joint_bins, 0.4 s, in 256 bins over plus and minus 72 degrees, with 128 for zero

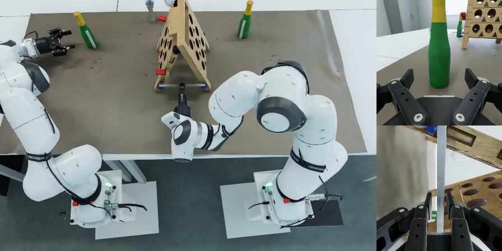R joints 34 25 35 -135 -115 92 63, 412 21 78, 99 1 -11, 11 1 99, 26. L joints 26 56 4 -75 -80 80 132, 692 547 74, 33 -94 -9, -94 -33 -1, 87. Camera -228 -16 1160, 39 1 -92, -1 -100 -2

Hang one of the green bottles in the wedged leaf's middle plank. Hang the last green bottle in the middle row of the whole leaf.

130 126 130 126 132 126 129 75 128 128 128 128 128 128 128 255
